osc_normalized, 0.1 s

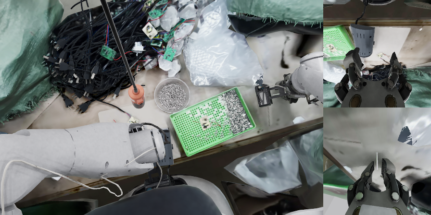R 320 -502 12, 1 0 -100, 99 -12 1, 21. L 255 -2 107, 0 -1 -100, 2 100 -1, 82. Camera 217 -43 1054, 16 -5 -99, -28 -96 0

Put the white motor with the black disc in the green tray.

[0.000, 0.000, 0.000, 0.000, 0.000, 0.000, 0.66, 0.002, 0.081, -0.006, -0.005, 0.012, 0.055, -0.29]
